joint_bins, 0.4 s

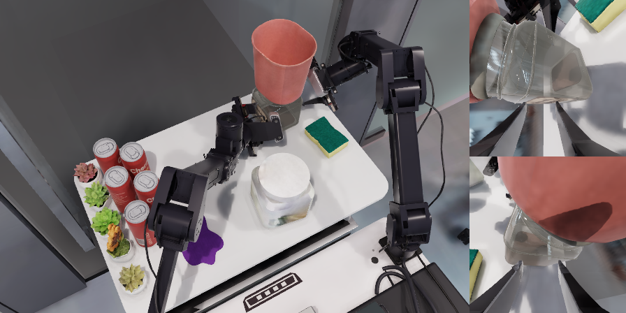R joints -21 144 112 -64 -61 -133, 478 -338 64, 26 83 -50, 88 2 48, 52. L joints -44 149 103 30 5 72, 476 -204 62, 57 -75 -33, -51 0 -86, 49. Camera -153 191 1035, 47 -25 -85, -47 -88 0

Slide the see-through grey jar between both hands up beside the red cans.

130 128 126 128 124 129 147 127 128 128 129 133 128 139
